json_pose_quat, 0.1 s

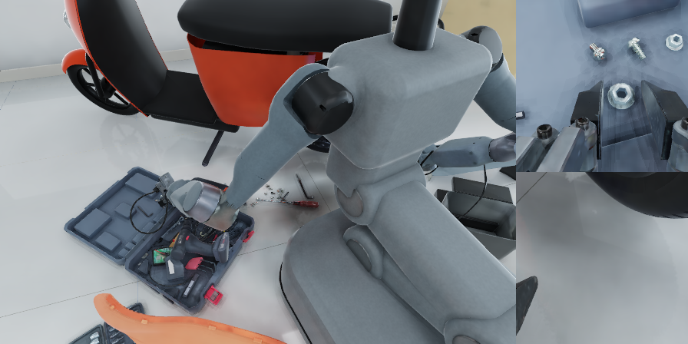R 290 -335 98, 76 22 -60, 28 -96 0, 101. L 522 532 19, 63 21 -74, 32 -95 0, 26. Camera -390 541 1033, 62 -32 -71, -46 -89 0
{"right": {"position": [0.290, -0.335, 0.098], "rotation": [0.063, -0.887, -0.127, -0.440], "gripper": 0.101}, "left": {"position": [0.522, 0.532, 0.019], "rotation": [0.058, -0.921, -0.153, -0.354], "gripper": 0.026}}

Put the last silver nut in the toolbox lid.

{"left": {"position": [0.521, 0.519, 0.062], "rotation": [0.060, -0.920, -0.158, -0.353]}}
